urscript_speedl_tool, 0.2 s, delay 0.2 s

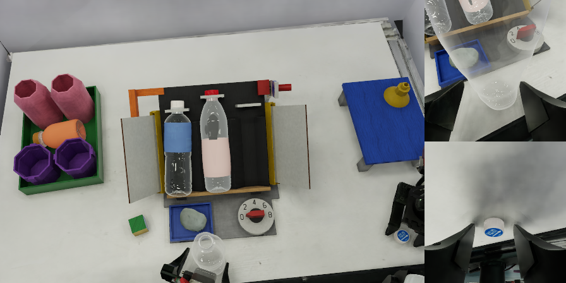R 421 873 184, -1 100 0, 91 1 -40, 60. L -29 836 122, 32 14 94, 95 2 -32, 86. Camera 888, -2 90 44, 100 2 0

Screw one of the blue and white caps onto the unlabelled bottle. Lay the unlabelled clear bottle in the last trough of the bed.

speedl(in_tool([0.000, 0.000, 0.000, 0.00, 0.00, 0.00]), a=5) # right
rq_move(79) # right
speedl(in_tool([0.002, -0.002, 0.000, 0.00, 0.00, 0.00]), a=5) # left
rq_move(0) # left
